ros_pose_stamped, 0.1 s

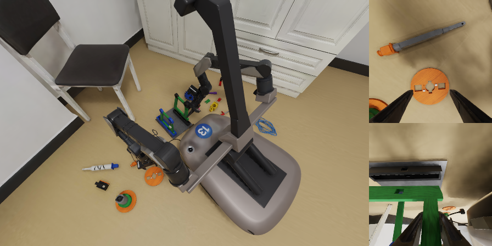R 273 -48 127, 6 76 -65, -100 9 1, 24. L 166 374 90, -11 0 -99, -46 -89 5, 66. Camera -182 429 1061, 38 -38 -85, -71 -71 0
right_pose: {position: {x: 0.2725, y: -0.0484, z: 0.1268}, orientation: {x: -0.612, y: 0.670, z: 0.287, w: 0.306}}
right_gripper: {position: 0.0240}
left_pose: {position: {x: 0.1660, y: 0.3742, z: 0.0904}, orientation: {x: 0.970, y: -0.236, z: -0.055, w: 0.015}}
left_gripper: {position: 0.0658}

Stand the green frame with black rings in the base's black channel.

right_pose: {position: {x: 0.2723, y: -0.0504, z: 0.1152}, orientation: {x: -0.612, y: 0.671, z: 0.285, w: 0.307}}
right_gripper: {position: 0.0006}
left_pose: {position: {x: 0.1487, y: 0.3829, z: 0.0789}, orientation: {x: 0.973, y: -0.221, z: -0.073, w: -0.005}}
left_gripper: {position: 0.0659}
